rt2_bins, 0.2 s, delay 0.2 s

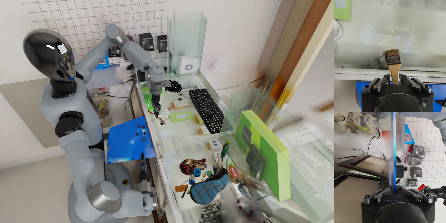R 298 -207 -6, 15 99 0, 0 0 100, 4. L 435 -13 89, -6 -13 -99, 9 -99 13, 23. Camera 255 -861 983, 20 68 -70, 96 -28 0

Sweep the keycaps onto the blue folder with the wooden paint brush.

0 128 128 128 128 128 128 255 103 122 131 125 146 127 255
